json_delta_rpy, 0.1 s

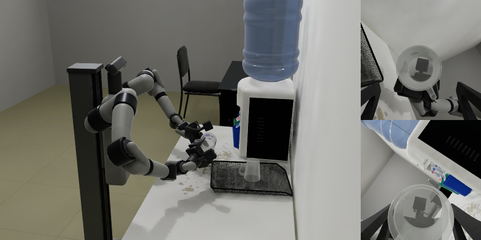R 432 -11 170, 48 81 34, 58 0 -81, 66. L 405 98 160, 53 -83 21, -41 -3 91, 89. Base. Camera 488 -1619 873, -10 93 -34, 99 11 0

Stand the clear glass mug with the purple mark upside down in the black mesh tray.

{"right": {"position": {"x": 2.3, "y": 0.2, "z": -0.3}, "rotation": {"roll": -0.8, "pitch": 0.3, "yaw": -0.1}, "grip": 0.65}, "left": {"position": {"x": 0.3, "y": 6.9, "z": -1.0}, "rotation": {"roll": 1.1, "pitch": -0.6, "yaw": 1.1}, "grip": 1.00}}
